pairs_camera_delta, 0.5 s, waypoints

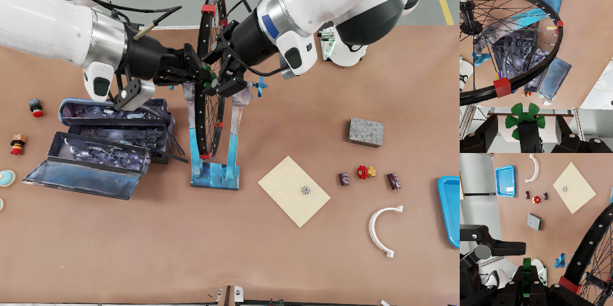R -55 -157 566, 73 7 68, -67 24 70, 10. L -45 -159 569, -66 26 71, 2 95 -33, 72. Camera 1062, -1 -33 -94

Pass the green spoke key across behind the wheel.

R: position x=-50 y=-7 z=-11 rotation rx=+4.9 ry=+4.7 rz=-5.9 grip=-10 | L: position x=+55 y=-16 z=+8 rotation rx=-10.0 ry=-3.3 rz=+7.4 grip=-13
